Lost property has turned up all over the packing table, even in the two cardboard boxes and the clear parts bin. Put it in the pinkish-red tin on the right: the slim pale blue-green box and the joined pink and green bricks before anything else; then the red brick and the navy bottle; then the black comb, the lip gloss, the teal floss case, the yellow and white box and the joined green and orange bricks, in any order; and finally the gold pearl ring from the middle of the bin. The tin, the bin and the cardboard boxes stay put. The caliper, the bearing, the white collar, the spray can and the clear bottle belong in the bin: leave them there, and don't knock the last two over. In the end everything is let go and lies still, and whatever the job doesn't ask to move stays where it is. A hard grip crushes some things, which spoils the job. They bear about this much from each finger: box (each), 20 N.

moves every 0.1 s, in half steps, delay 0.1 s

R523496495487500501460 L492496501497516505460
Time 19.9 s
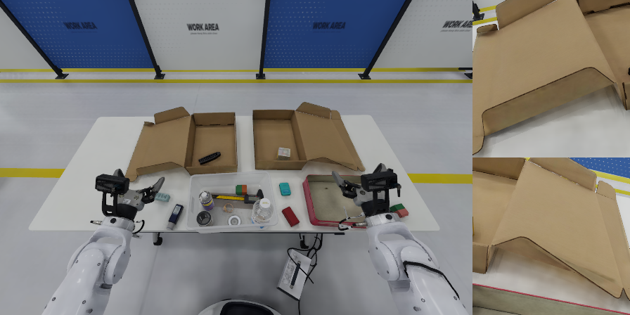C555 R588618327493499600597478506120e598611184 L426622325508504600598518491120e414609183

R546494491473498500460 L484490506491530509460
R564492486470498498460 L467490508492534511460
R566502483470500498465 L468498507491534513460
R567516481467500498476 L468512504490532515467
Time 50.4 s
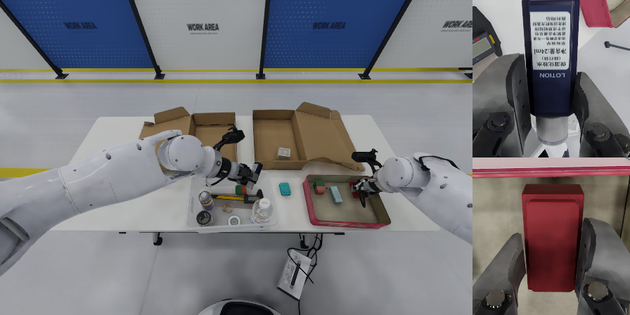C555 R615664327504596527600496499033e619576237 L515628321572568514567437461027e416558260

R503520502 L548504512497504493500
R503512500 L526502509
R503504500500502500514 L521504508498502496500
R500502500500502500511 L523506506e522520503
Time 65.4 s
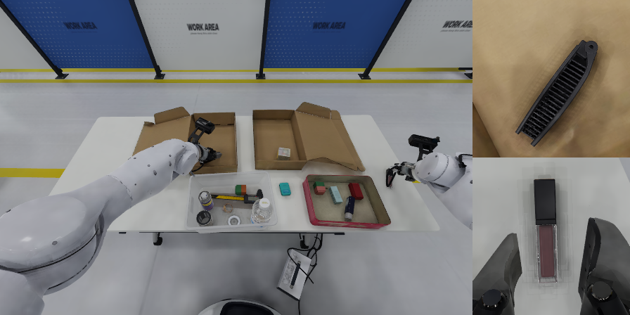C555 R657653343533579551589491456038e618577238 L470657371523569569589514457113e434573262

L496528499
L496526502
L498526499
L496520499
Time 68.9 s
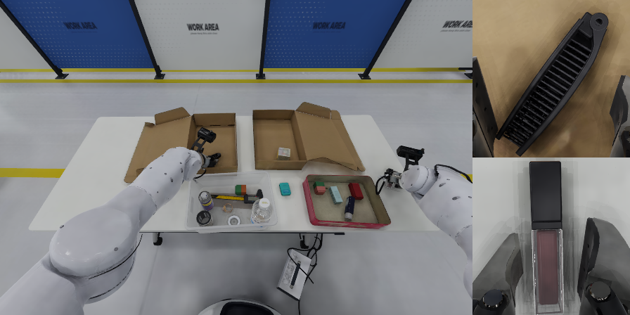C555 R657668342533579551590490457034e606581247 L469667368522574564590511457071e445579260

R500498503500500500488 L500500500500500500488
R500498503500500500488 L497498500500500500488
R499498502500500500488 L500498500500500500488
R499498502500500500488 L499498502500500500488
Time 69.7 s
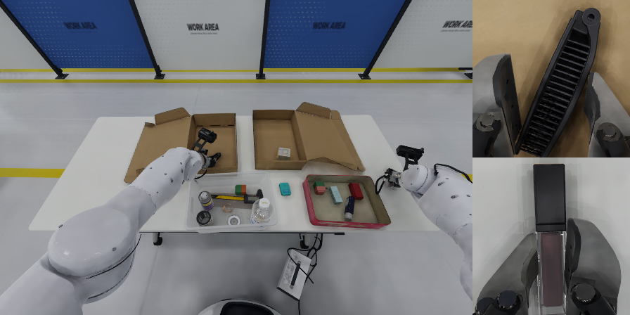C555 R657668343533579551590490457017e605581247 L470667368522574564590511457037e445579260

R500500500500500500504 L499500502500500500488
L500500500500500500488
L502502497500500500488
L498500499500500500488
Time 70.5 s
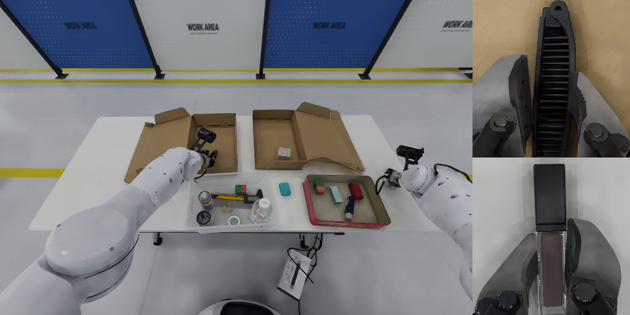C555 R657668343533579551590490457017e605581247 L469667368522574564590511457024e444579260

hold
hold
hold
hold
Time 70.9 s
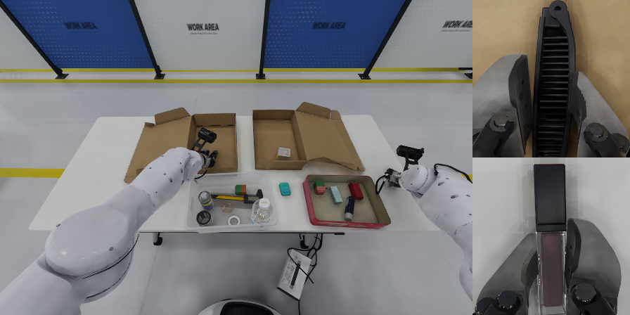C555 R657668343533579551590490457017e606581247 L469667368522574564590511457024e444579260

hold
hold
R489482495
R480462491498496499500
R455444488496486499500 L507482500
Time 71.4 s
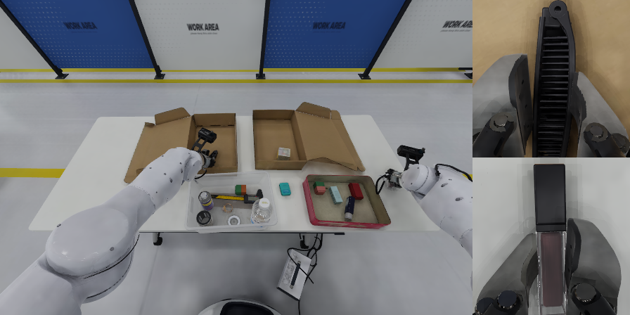C555 R657665341535580550589488456017e611580242 L470667368522574564590511457024e442578260

R430438487493482500500 L517462500
R421438480494482498500 L536436498
R414442476492482497500 L552424493
R424458476494484498500 L558428484496506488500
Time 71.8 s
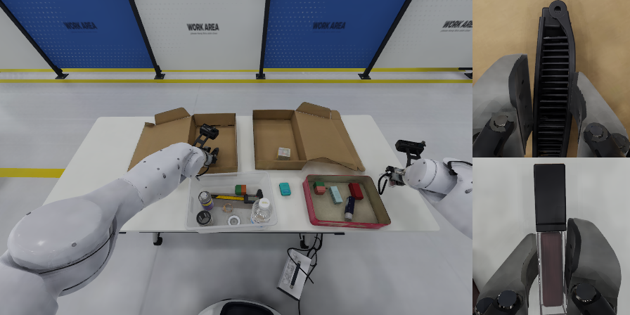C555 R643653336530582548593485467017e623576231 L474657367520574564590512458024e435572262

R437468482498486499500 L557438479494510481500
R448476480497490498500 L547442479492510480500
R468486487498494499500 L531462488496506488500
R465486490498494499500 L532464486498506486500
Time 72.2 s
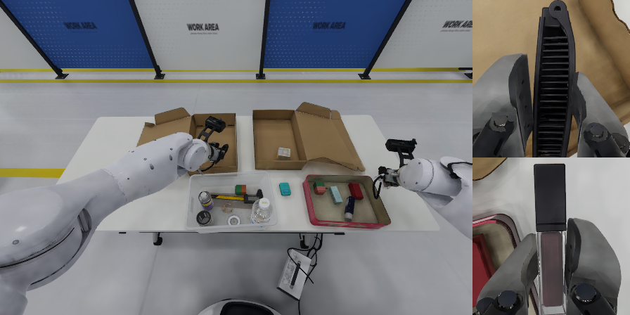C555 R632648333527583549595485474017e627573227 L484647362533574558588499452024e428566263

R461484482498494499500 L541460473494506481500
R449482481497490500500 L547452472494508481500
R448486480497490500500 L552456468495508479500e475504490
R448488480500492500500e505504486 L553460464496508478500e474510489
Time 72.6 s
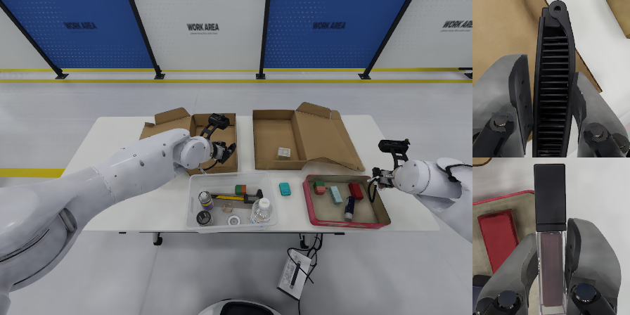C555 R624645329525584548596484479017e628572225 L493640357545572553584486448024e423564262

R456490483500494500500e504506488 L542470468496508482500
R449494479499494502500 L544474465497508483500
R441492476499492502500 L549472461497508480500
R452496481499492502500 L538480471498506486500
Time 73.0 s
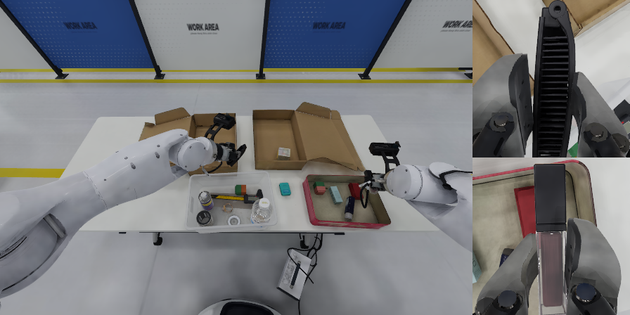C555 R613644325522584549597485483017e629573223 L503634349557567548578474444024e420566260

R455502480500494500500 L536482469499506484500
R447504475502494501500 L544482462499506480500
R452506478500492503500 L538488468499504484500
R455510478500494503500 L540488467499506484500
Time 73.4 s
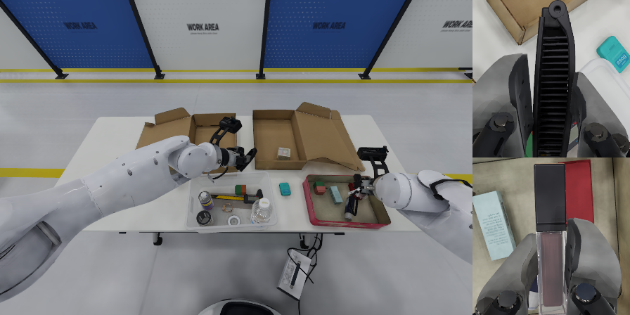C555 R604645321518585550598486488017e629573223 L511632342565561545573465441024e418568258

R447514475502494501500 L545486464500506483500
R452514478500494503500 L535492468499504487500e495524489
R455520478500494503500e493524490 L538494468500504486500e499528487
R454528475502494504500e492530487 L544494462501506481500
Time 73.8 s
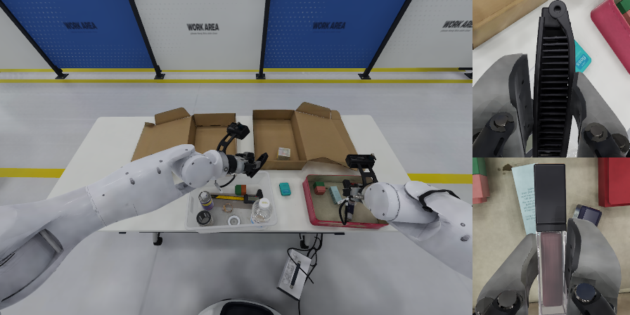C555 R596647318516584552599487491017e629576221 L519630336573554543567458439024e417571257

R459524478499496504500 L535498468499506487500
R472530480500498503500 L536502474500504490500
R476536483 L540500475501502491500
R475542477 L542502468501504491500
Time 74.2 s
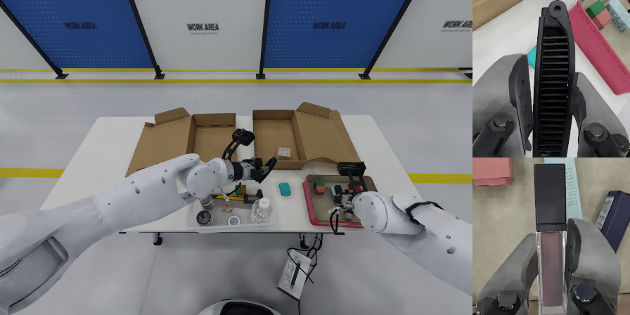C555 R589654313513584552599489493017e627580220 L527630329578547540561453436024e418575256

R486536485 L522500483
R499532492 L506502495
R502528494
R502524494e492520487
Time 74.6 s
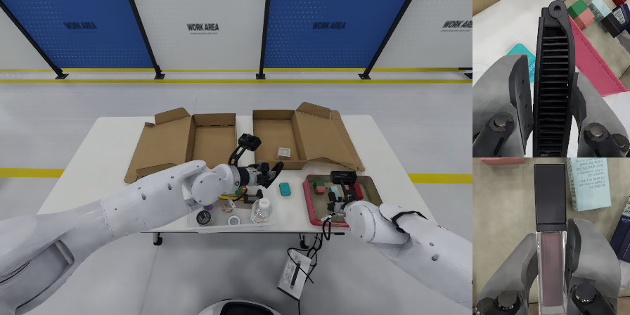C555 R587660311513584552599490493017e626583219 L529630327580545540559452436024e419576255

R501516496e494518488
R502514497
R502512501
R502514501
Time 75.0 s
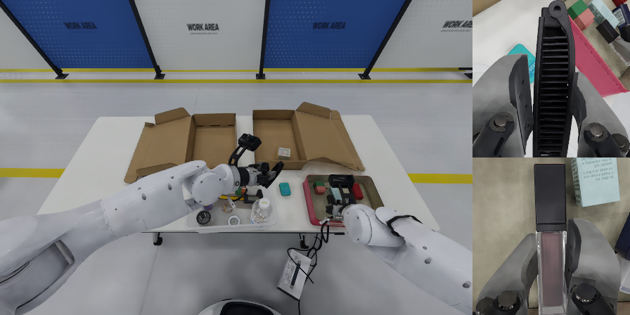C555 R587664311512584552599490493017e624586218 L529630327580545540559452436024e419576255

R502514501
R503508500501498498514
R502500501501498498511
R502498501500500500507
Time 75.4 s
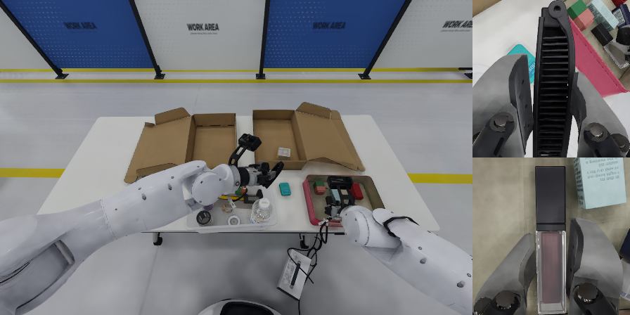C555 R587666311512584553599489494028e624587218 L529630327580545540559452436024e419576255

Re497506493
Re497506493
hold
hold
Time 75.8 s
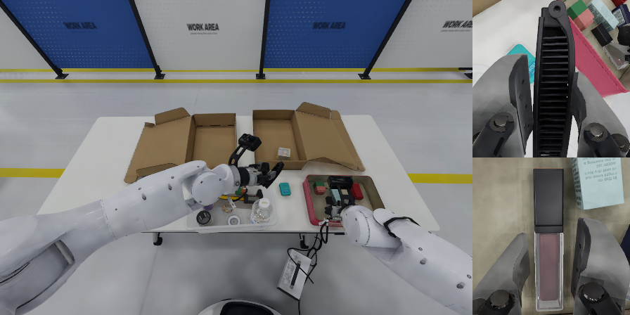C555 R587665311512584552599489493028e624587217 L529630327580545540559452436024e419576255

hold
R497474500501502508500
R494448498502502518500
R480422503503504527509
R468412504505506531509
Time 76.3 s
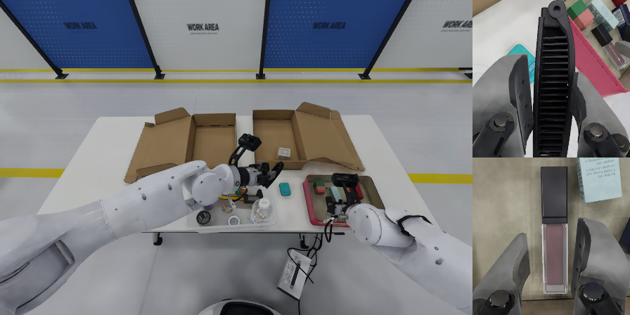C555 R585657310503585552600501491030e626584215 L529630327580545540559452436024e419576255

R450414509506506533506
R441424510505508535500
R432434513505508535500e486526492
R427440517505508535500e478538497
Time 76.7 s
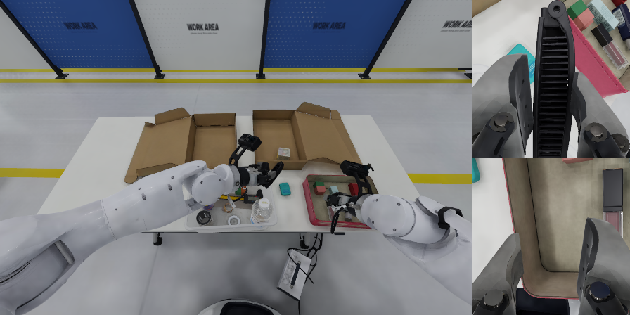C555 R573642312486583555596526487036e627584213 L529630327580545540559452436024e419576255

R430450516505508535500
R437456519505506531500
R454470514504504522500
R451470517503506524500
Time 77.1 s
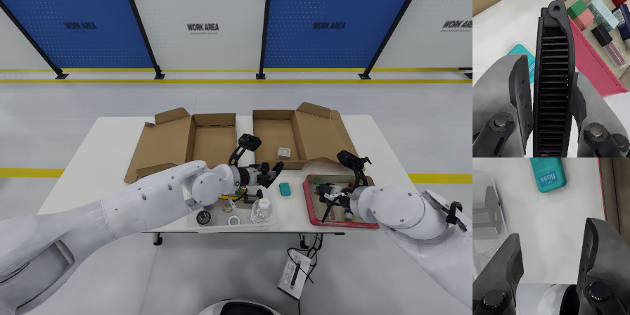C555 R560634315470576557587546484036e622591213 L529630327580545540559452436024e419576255

R446468521505508528500
R461476517503506520500
R461478517502506521500
R448472525504508530500
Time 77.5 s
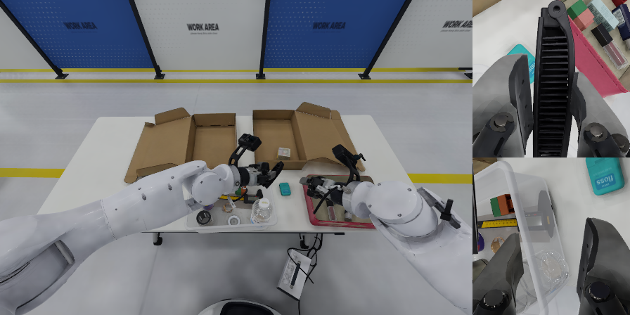C555 R550629318461570560578560481036e617597214 L529630327580545540559452436024e419576255

R458478522503506524500
R461482524504506522500
R455478529503508527500
R464484519502506521500
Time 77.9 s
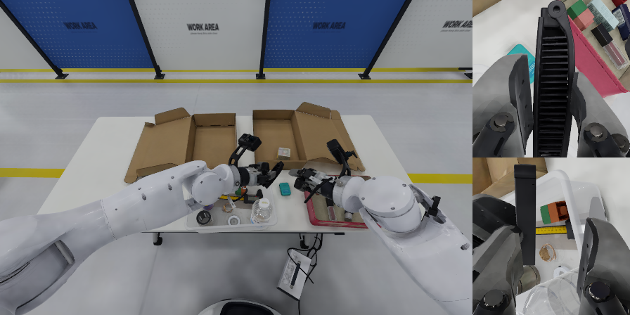C555 R539624323451560563564574480036e610602215 L529630327580545540559452436024e419576255

R482506522501504508500
R486520527
R484524526
R487516518
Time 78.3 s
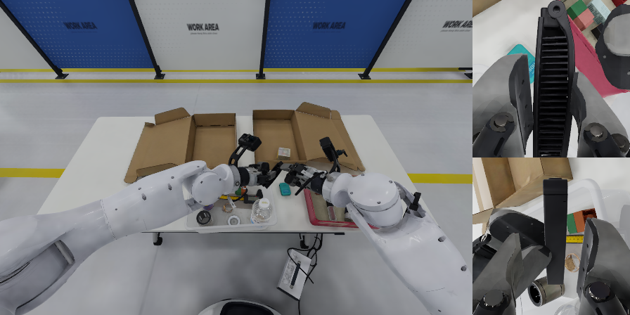C555 R536626327449557565561577480036e605605217 L529630327580545540559452436024e419576255

R491514513
R492512514
R494512513
R495510511
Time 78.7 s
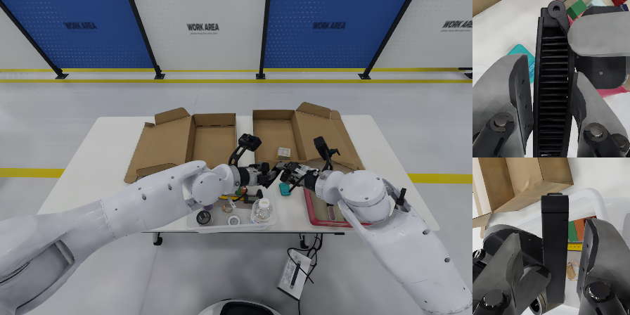C555 R534628330449557565561577480036e602606220 L529630327580545540559452436024e419576255

R495510511
R496506509
R497506508500500500494
R497506508500500500494
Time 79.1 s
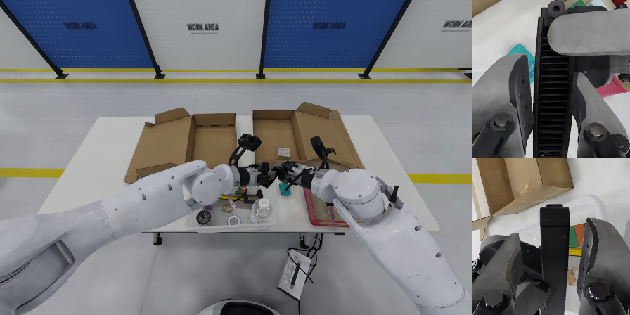C555 R532629331449557564561577480035e601606221 L529630327580545540559452436024e419576255

R499504504500500500488
R500502500501500498488
R500502500501500498488
R500500500500500500488
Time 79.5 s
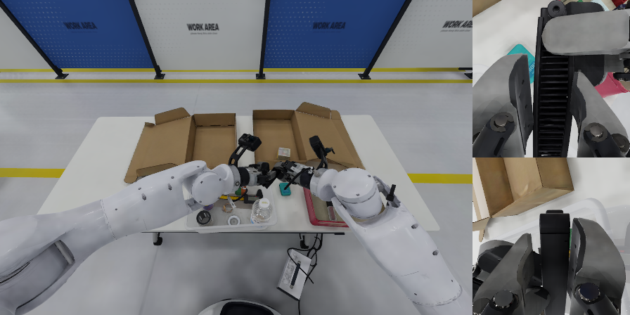C555 R532630332450557565561576480019e600606222 L529630327580545540559452436024e419576255

R502500501500500500489
R500500500500500500491
R500500500500500500494
R500500500500500500494 L500500500500500500517
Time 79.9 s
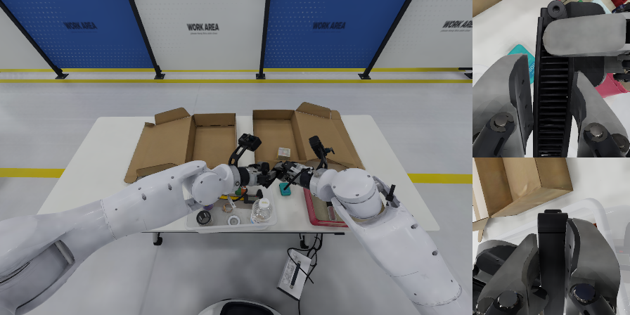C555 R532630332450557565561576480016e600606222 L529630327580545540559452436024e419576255

R500500500500500500504 L500498500500500500517
L497498500500500500512
L496496499
L471488496
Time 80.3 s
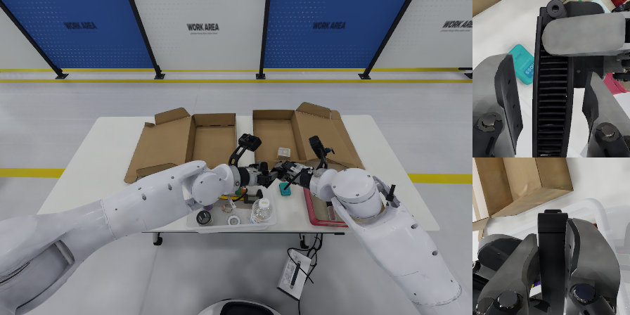C555 R532630332450557565561576480016e601606222 L529630327580545540559452435040e417576255

L449482496
R518508503496494495500 L433476501
R535516505494486488500 L432474499
R537514509494490488500 L448480500
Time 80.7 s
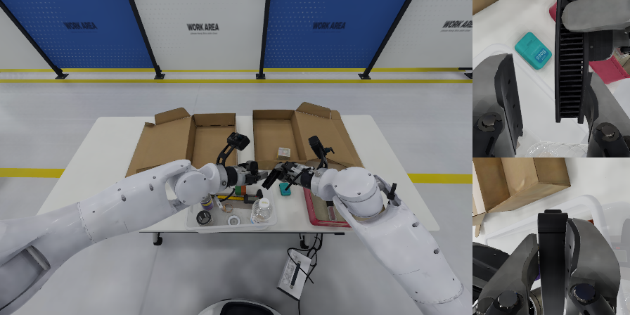C555 R535632332448560560565574481016e603604223 L517626326580545540559452435040e410573252

R548512502492488484500 L448484500
R562514492491480479500 L440482499
R557510499494486481500 L445486505
R555508495494488481500 L448486505e471498475
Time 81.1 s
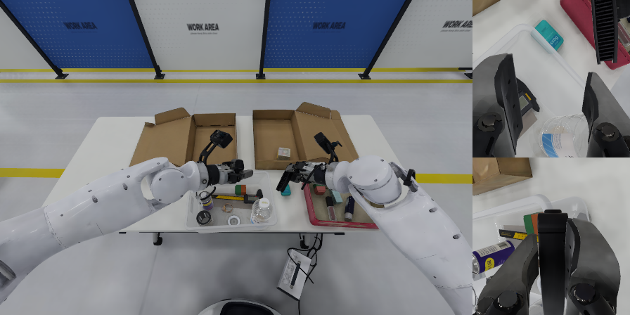C555 R545634331450570552575565485016e610597227 L506624326580546540560452436040e402570247

R561510487490484476500 L441484500e468498470
R558506494492490480500 L442490506
R555506492494490481500 L443492504
R565514485491486474500 L438490500499498502500
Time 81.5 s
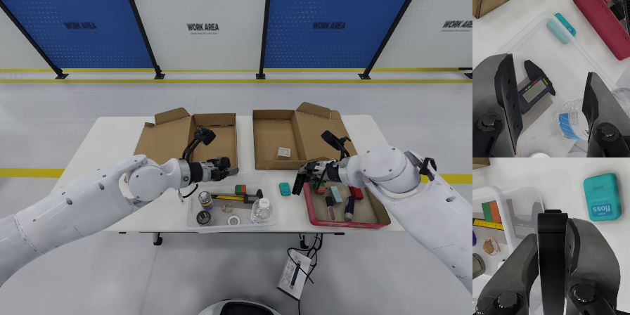C555 R555635328455579543584553489016e615590230 L497622326580545539559452435040e397569243

R557510492493490478500 L445494505
R549516490495492479500 L448490505503492507500
R554526482493490475500 L436492504505488513500
R548524485494494481500 L443492504504488512500
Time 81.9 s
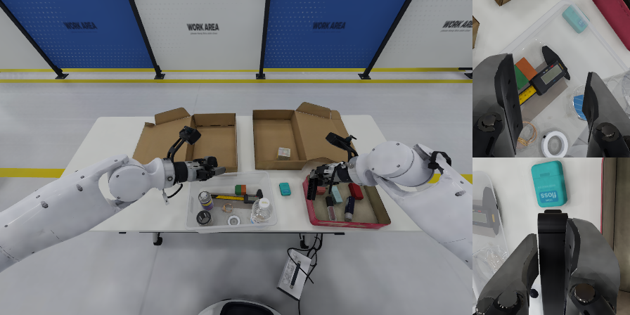C555 R566639325467587535592538494016e618585231 L483621327575549545565456438040e391566238

R543530484493494478500 L448492500502488514500
R546546476494492471500 L437494502504486518500
R534536483496494478500 L449494503504490515500e481494474
R527542480496496478500 L450496501501488516500e483496476
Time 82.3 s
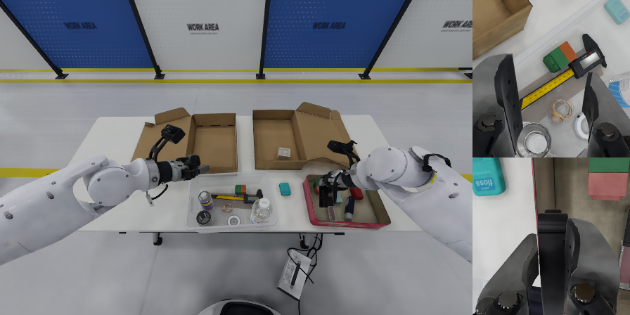C555 R574646322480593531597522497016e619583231 L472620328565556551575465443040e386562233

R528552478496496470500 L439494503503484520500
R519546477495496477500 L446494503504488515500
R506540482496496482500 L450492501503488517500
R508542486498498482500 L434492503503484524500
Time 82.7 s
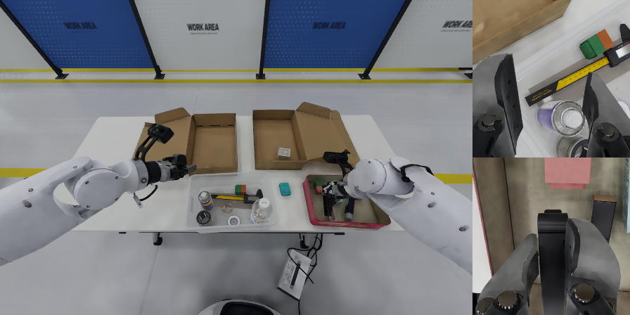C555 R579654319495596529600506499016e619584231 L461620328552562558583476451040e384560228

R506540485498498486500 L444490502503488520500
R505532489500500493500 L450492501503490520500
R503524495 L446494501502488521500
R502522494 L447492502502488518500
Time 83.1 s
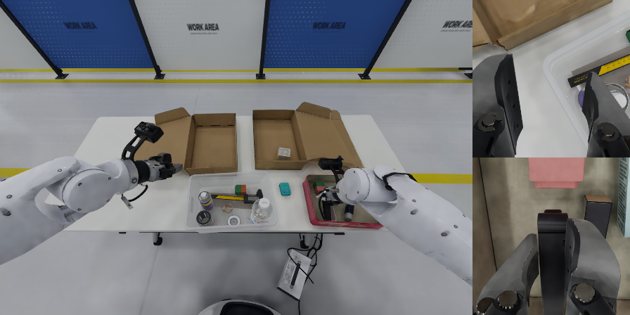C555 R579661317501596529600499499016e617585232 L449619328537568563590490458040e382558226

R502514497 L473494500502492511500
R503506500498500499514 L478496499501496506500
R500502500498500499509 L476496500501498506500
R500500500500500500506 L469496502501496506500
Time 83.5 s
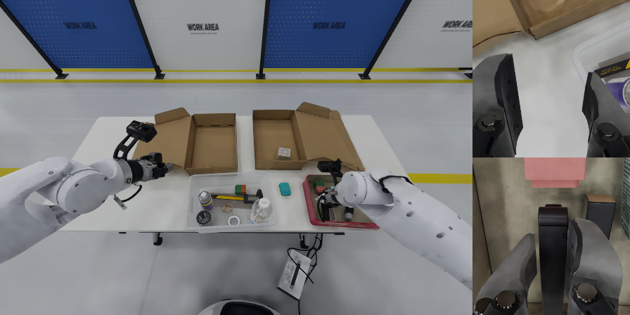C555 R579662316501596528600499499026e617586231 L444618328530570565592496462040e381556224

L476496503499496504500
L479496502499496504500
L480496503
L480498501502498504500
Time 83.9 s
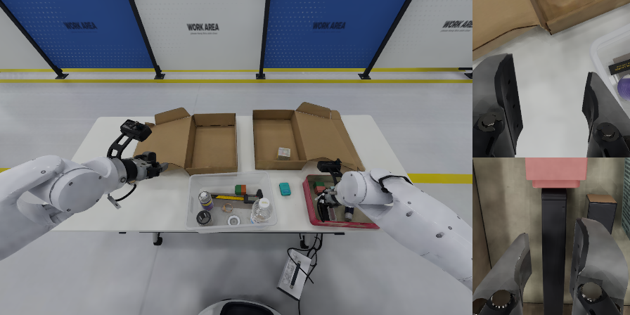C555 R579663316501596528600499499026e617586231 L440618329527571565593498463040e380555223

L480498501501498506500
L486496500
L492496501
L494498501
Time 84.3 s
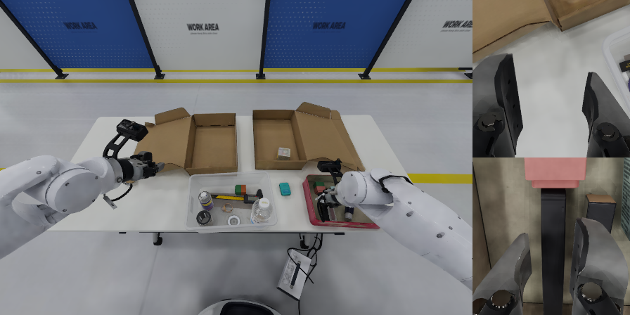C555 R579662316501596529600499499026e617586231 L438618329525571566593501464040e380555222

hold
hold
R494476508
R488454516
R477434540508498496540
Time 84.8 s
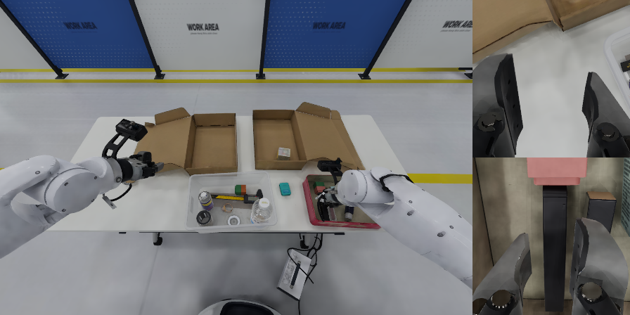C555 R579659317501596528600499499026e616585233 L437618329525571566593501464040e380555222

R463428555514498490540
R450434563519496491540
R448440566520496492525
R455456564517496493514
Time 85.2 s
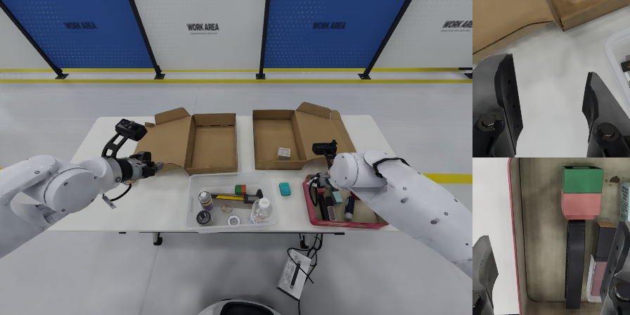C555 R571646329507592539600493500078e612582240 L437618329525571566593501464040e380555222

R459464562515498493505
R477480540510500497500
R477484543508498499500
R472488554511498498500
